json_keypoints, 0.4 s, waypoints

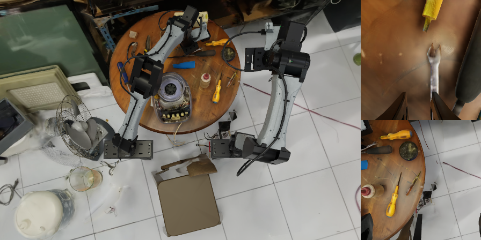R 279 -270 303, 47 2 -88, 2 -100 -1, 98. L 460 -47 17, 12 -26 -96, -91 -41 0, 24. Camera -89 2 1104, 19 0 -98, -1 -100 0
{"right": {"points": [222.2, -271.9, 408.8, 277.5, -210.6, 303.5, 279.7, -328.8, 302.3]}, "left": {"points": [446.5, -16.1, 131.8, 440.6, -56.1, 16.8, 480.3, -38.2, 16.7]}}

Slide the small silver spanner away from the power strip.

{"right": {"points": [222.1, -271.9, 408.8, 277.4, -210.6, 303.5, 279.7, -328.8, 302.3]}, "left": {"points": [444.3, -15.7, 141.8, 437.2, -55.8, 26.8, 477.3, -37.7, 26.4]}}
